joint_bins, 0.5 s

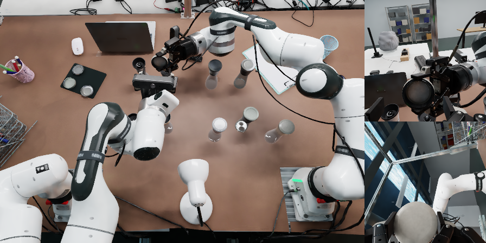R joints 10 70 48 -64 62 97 -19, 434 123 331, -62 73 29, -32 10 -94, 65. L joints 22 -68 -81 -151 -2 172 -66, 392 123 352, 95 -1 -30, -4 -99 -9, 89. Camera -44 18 1044, 32 2 -95, -1 -100 -2

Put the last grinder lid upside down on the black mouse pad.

129 129 128 130 127 128 128 71 147 131 120 135 129 139 126 255
